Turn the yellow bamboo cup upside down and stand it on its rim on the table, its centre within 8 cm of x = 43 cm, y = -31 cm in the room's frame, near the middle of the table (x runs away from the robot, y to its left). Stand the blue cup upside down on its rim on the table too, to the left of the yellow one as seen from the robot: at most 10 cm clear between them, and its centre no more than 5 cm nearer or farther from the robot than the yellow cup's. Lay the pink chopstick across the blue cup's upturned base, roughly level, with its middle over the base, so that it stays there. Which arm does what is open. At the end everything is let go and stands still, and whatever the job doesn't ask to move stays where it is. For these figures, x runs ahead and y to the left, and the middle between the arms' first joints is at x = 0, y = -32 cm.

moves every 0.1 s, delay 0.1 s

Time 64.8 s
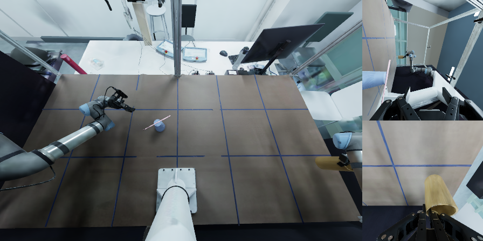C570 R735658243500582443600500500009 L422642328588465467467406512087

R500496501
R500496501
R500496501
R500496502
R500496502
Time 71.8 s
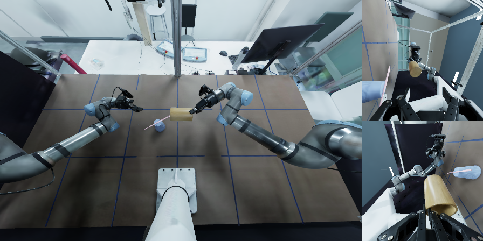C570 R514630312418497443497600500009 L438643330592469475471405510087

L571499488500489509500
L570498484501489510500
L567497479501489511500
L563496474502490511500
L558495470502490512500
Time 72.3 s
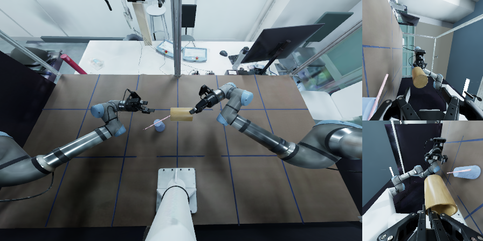C570 R514630312418497443497600500009 L459642327597478486479403507087

L552494466502491513500
L545493464503492513500
L538492463503493513500
L531492463503494512500
L525492464503495511500
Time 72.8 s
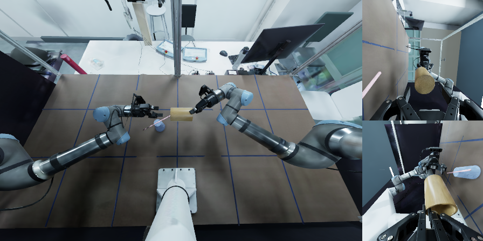C570 R514630312418497443497600500009 L475640316600492495492400503087

L519492466503496510500
L514493470502496509500
L510494475502497508500
L507495482501498506500
L504497488501499504500
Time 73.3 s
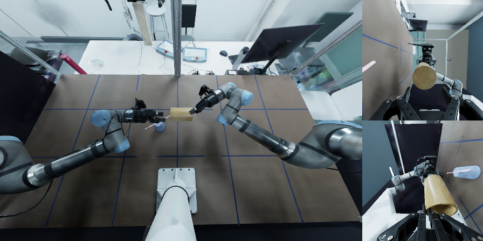C570 R514630312418497443497600500009 L480638308600501499501400501087

L502498493
L501499497
hold
hold
hold
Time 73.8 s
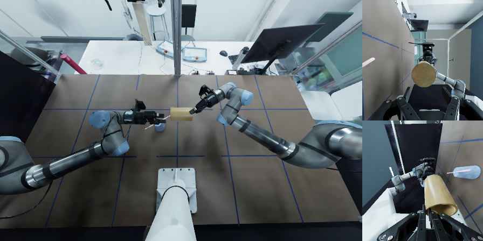C570 R514630312418497443497600500009 L481638306600504500504400500087

hold
L505502499
L511504499
L516506499
L520506503
L522505505
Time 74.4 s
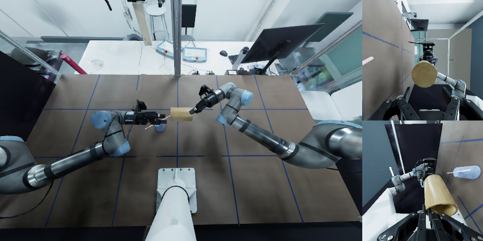C570 R514630312418497443497600500009 L484639305600504499504400500087

L523503508
L521502509
L518502513
L516501516
L514501519
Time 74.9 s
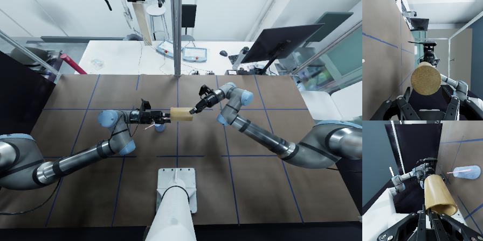C570 R514630312418497443497600500009 L490639307600504499504400500087

L512500522
L511500521
L507500517500500499460
L505500512500500499460
L502500508500500499460
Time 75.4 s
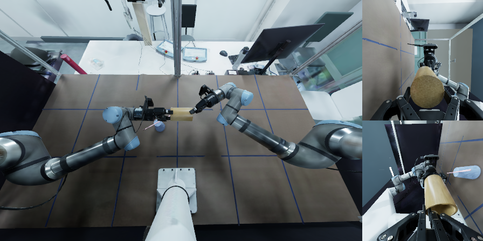C570 R514630312418497443497600500009 L493640312600504499504400500087

L501499505
L500500503500500500460
L500499503500500500460
L500499503500500500460
L500500503
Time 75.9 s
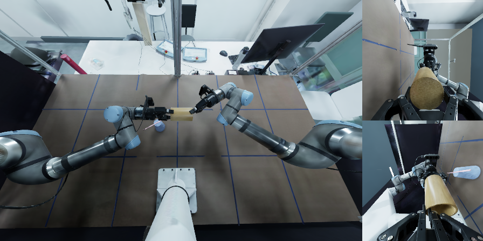C570 R514630312418497443497600500009 L493640313600504499504400500083

L500500503
L500500503
L500500503
R499500499500500500517 L500499502
R499500499500500500517 L500499502
R499500499500500500517 L500499502
R499500499500499500517 L500499502
R499500500500499500513 L500499502
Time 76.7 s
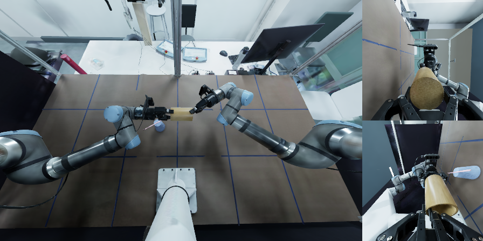C570 R514630312418497443497600500026 L493640313600504499504400500083

L500499502
L500499502
hold
hold
hold
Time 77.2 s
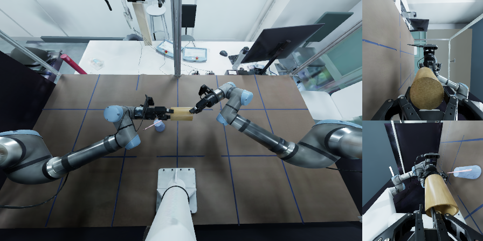C570 R514630312418497442497600500026 L493639314600504499504400500083

hold
hold
R507500499500501500514 L498500500
R513500499500501500514 L497500500
R518500499500501500514 L495500500
R523499500500500500514 L493501499
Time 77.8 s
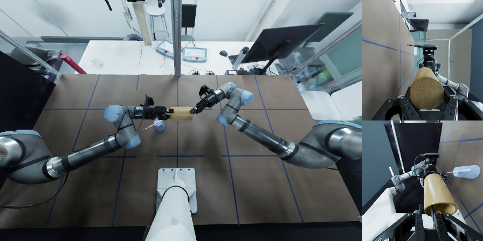C570 R515630312418497443497600500034 L493639314600503499503400500083

R523499500500500500506 L493501499
R523499500500500500512 L495503499500500504490
R524499500500500500512 L498506499500500508490
R519499500500500500512 L499506499500500508490
R520499500500500500524 L502511499500500514490
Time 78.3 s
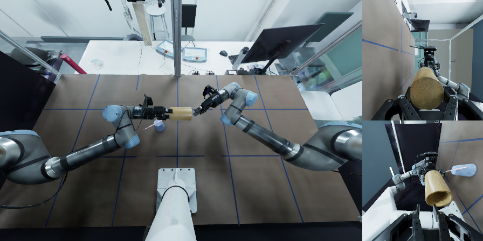C570 R521630312418497443497600500043 L492640314600506499506400500083

R520499500500500500517 L504515499500500520490
R521499500501500500524 L505519499500500525490
R522499500501500500524 L506522499500500529490
R523499499501500500529 L505523499500500531490
R522499499500500500524 L505524499500500533490
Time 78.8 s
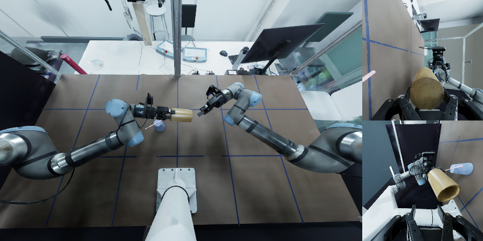C570 R527630312418498442497600500067 L493645314596527500527404500083

R522499499500500500517 L505525499500500533490
R521499500500500500512 L504525499500501534490
R520499500500500500505 L505524498500501534490
R519499500 L504524498500501534490
R518499500 L504523498500501533490
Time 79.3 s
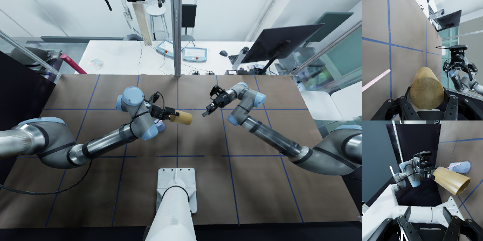C570 R533630312418498442497600500087 L495653315582558500558418500083

R517499500 L505524497500500533490
R516500500 L505524496500500533490
R515500500 L505524497500500534490
R514500500 L505524497500500534490
R513500501 L505523497500501534490
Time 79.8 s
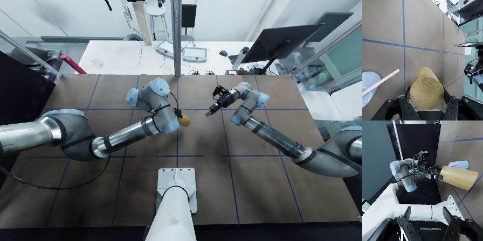C570 R538630312419498442497600500087 L496661315557582500582443500083

R512500501 L505523497500501534490
R512500501 L505523497500501534490
R511500501 L504523496500501534490
R510500500 L504522496500501533490
R509500500 L504519496500500529490
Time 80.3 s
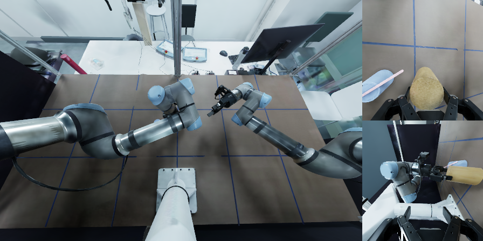C570 R541630312419498442497600500087 L498669315525597500597475500083

R508500500 L503516496500500525490
R506499501 L502516496500500517490
R505499501 L501518496500500511490
R504499501 L501519497500501506490
R504500501 L501518497499501503490
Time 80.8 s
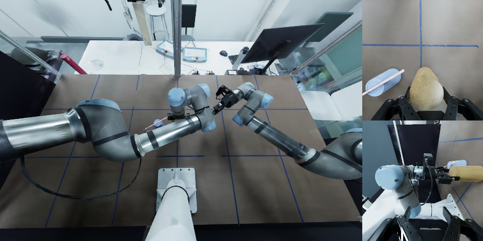C570 R543630312419498442497600500087 L498674315502600500600498500083

R503500500 L501516498
R503500500 L501511498499500501514
L501507498500500500505
L501504497500500500505
L501502497500500500505
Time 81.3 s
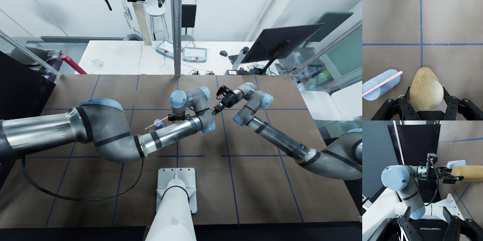C570 R543630312418498442497600500087 L498678315500600500600500500083

L501502497500500500505
L500502497
L500502498
L500501498
hold
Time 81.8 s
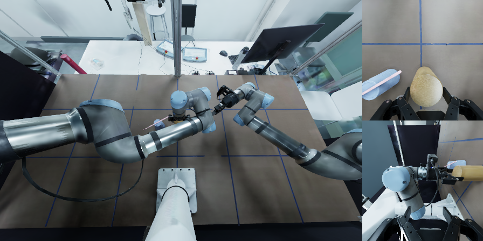C570 R544630312418498442497600500087 L499678315500600500600500500087

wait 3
L499494501
L500488501
L500482501
L500478501
L499476502
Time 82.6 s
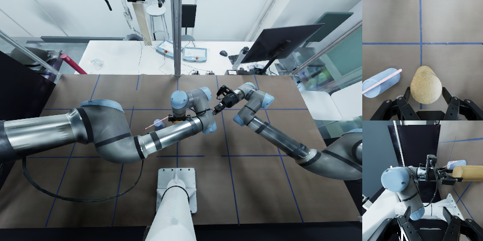C570 R544630312418498442497600500087 L499677314500600500600500500087

L499475502
L499474502
L499475502
L499480502
L499482502
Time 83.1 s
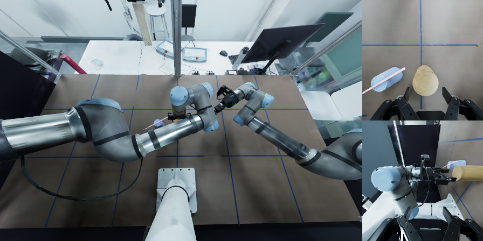C570 R544630312418498442497600500087 L499670314500600500600500500087

L500483502
L500483502
L500483502
L500484501
L500484501
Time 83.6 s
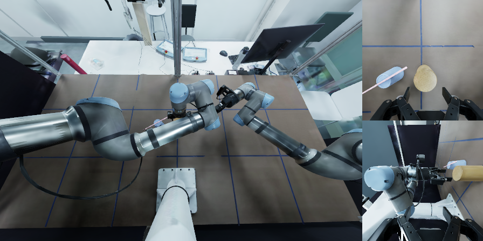C570 R544630312418498442497600500087 L499664314500600500600500500087

L500486501
L499487502
L499488502
L499489502
L499490502
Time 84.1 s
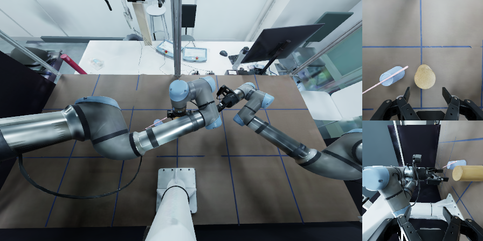C570 R544630312418498442497600500087 L499661314500600500600500500087

L500491502
L500492502
L500493502
L500493502
L500493502
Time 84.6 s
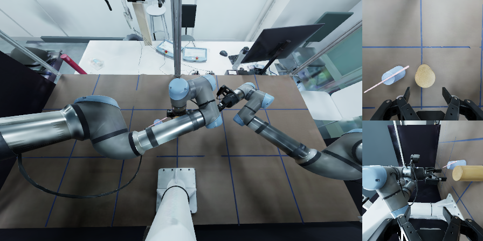C570 R544630312418498442497600500087 L498659314500600500600500500087

L501493502
L501493502
L501494501
L501494501
L501493501
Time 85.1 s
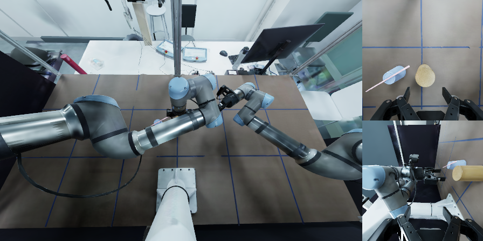C570 R544630312418498442497600500087 L498658314500600500600500500087

L501493502
L501493502
L501494502
L501494502
L501494502
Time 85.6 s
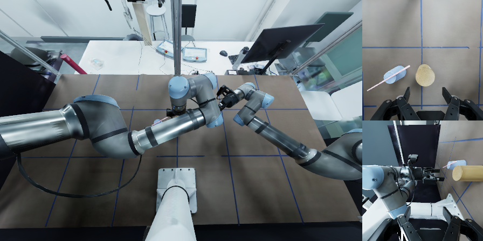C570 R544630312418498442497600500087 L498656314500600500600500500087

L501495502
L502496502
L502496502
L502497501
L502497501
L501498501
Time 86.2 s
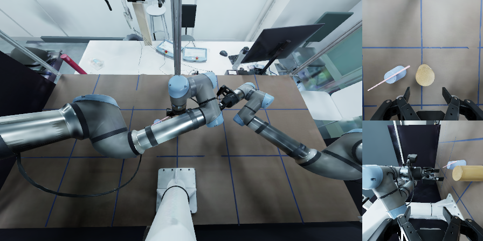C570 R544630312418498442497600500087 L498655314500600500600500500087

hold
hold
hold
hold
hold
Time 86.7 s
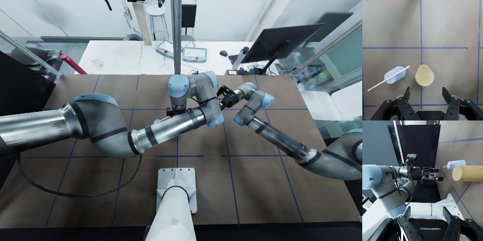C570 R544630312418498442497600500087 L499655314500600500600500500087

hold
hold
hold
hold
hold
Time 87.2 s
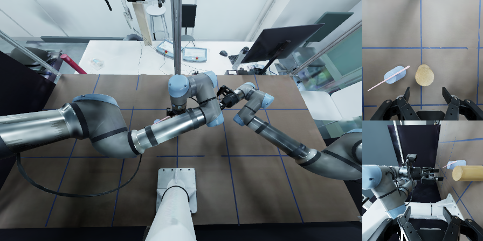C570 R544630312418498442497600500087 L499655314500600500600500500087

hold
hold
hold
hold
hold
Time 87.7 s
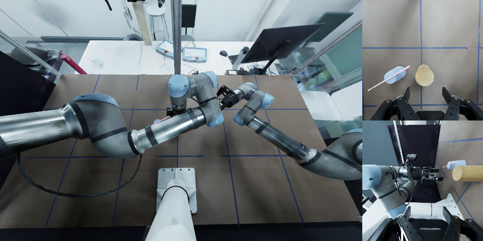C570 R544630312418498442497600500087 L499655314500600500600500500087

done
